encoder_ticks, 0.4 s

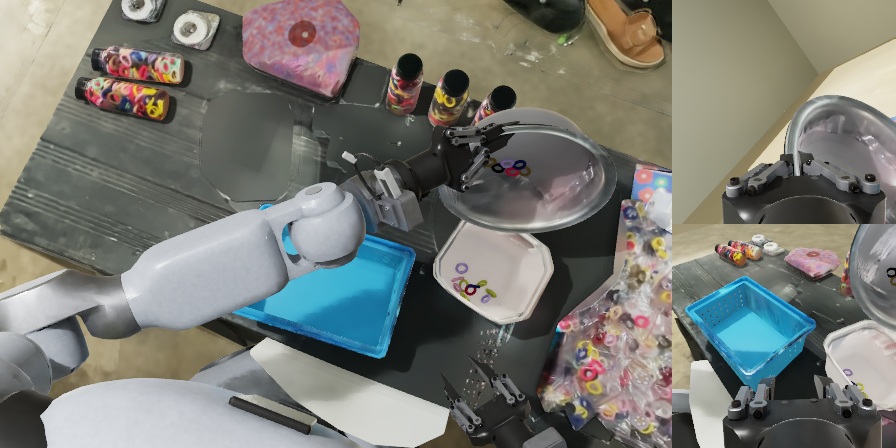R joints -109 68 44 116 -6 -9 -54, 229 -190 204, 47 57 -67, 77 -64 -1, 46. L joints 47 -74 19 -89 15 9 -4, 547 -139 337, 76 -63 -17, -60 -56 -57, 6. Camera 145 -35 1260, 21 8 -98, 35 -94 0
812,2824,2552,3366,1979,1949,1437,46,2584,1208,2263,1035,2213,2153,2004,6

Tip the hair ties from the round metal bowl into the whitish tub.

812,2824,2552,3366,1979,1949,1437,46,2611,1230,2327,1034,2318,2093,1898,0
